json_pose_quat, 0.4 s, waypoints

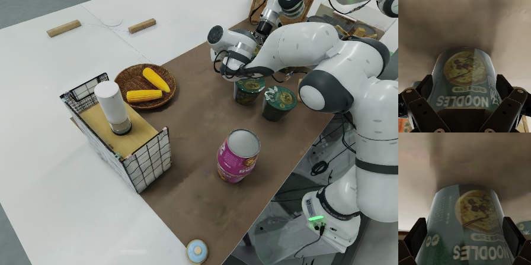R 679 -4 52, -16 68 -72, -98 -21 2, 88. L 671 92 54, -6 -70 -72, 100 -7 -1, 88. Camera 250 923 755, 34 -44 -83, -72 -69 7
{"right": {"position": [0.679, -0.004, 0.052], "rotation": [0.231, -0.719, 0.584, 0.298], "gripper": 0.088}, "left": {"position": [0.671, 0.092, 0.054], "rotation": [0.252, 0.675, 0.634, -0.280], "gripper": 0.088}}

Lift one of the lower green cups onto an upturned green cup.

{"right": {"position": [0.681, -0.002, 0.050], "rotation": [0.236, -0.714, 0.585, 0.303]}, "left": {"position": [0.672, 0.092, 0.055], "rotation": [0.254, 0.675, 0.633, -0.282]}}
